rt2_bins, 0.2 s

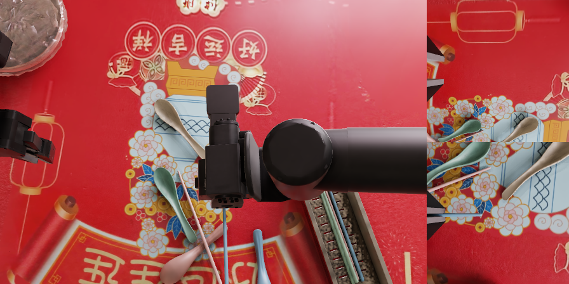R 292 10 92, 0 0 -100, 10 -99 0, 4. L 319 302 162, 0 -25 -97, 0 -97 25, 21. Camera 151 17 851, 29 2 -96, 7 -100 0

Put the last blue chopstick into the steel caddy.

0 129 119 128 128 127 133 255 128 128 128 128 128 128 202
